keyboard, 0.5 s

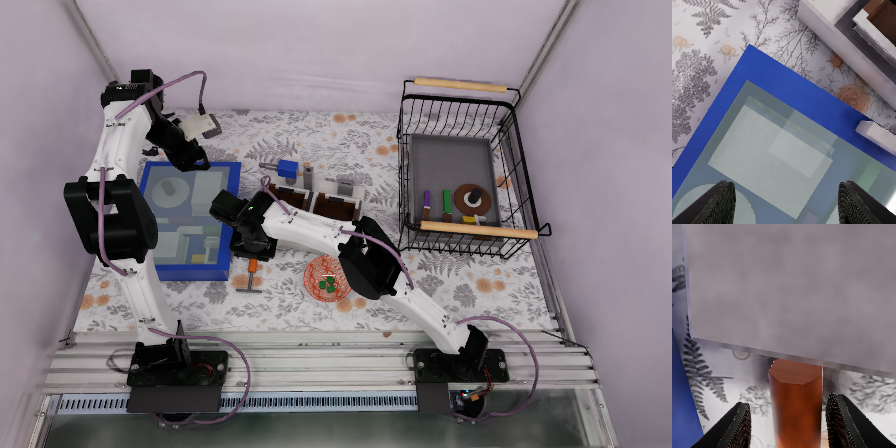R -171 912 434, -19 98 10, 98 20 -8, 32. L -287 755 604, 35 91 24, 55 1 -84, 47. Camera 937, 3 87 50, 100 -4 0

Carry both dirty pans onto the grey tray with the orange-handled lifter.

R> f1 x1 L> x1
